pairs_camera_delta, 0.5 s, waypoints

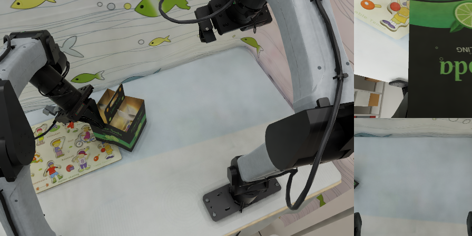R 100 -192 590, -18 11 98, 92 -34 21, 98. L -198 16 691, 57 63 53, 34 -77 54, 2. Camera 709, 0 -53 -85

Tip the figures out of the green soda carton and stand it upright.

R: position x=+0 y=+0 z=+0 | L: position x=+5 y=-36 z=-33 rotation rx=+10.1 ry=-13.4 rz=+16.1 grip=-2
